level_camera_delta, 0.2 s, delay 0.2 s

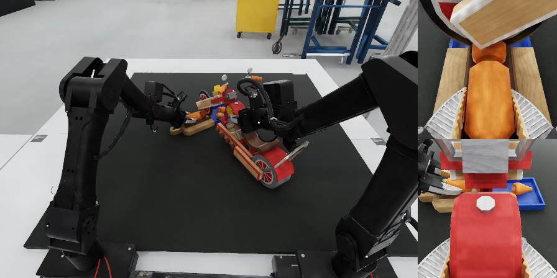R 95 415 592, -47 43 77, 85 0 52, 42. L -80 524 736, 72 50 49, 56 1 -83, 34. Camera 566, -1 66 76, 100 1 0

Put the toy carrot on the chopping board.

R505527487489500496458 L500500498500502497466
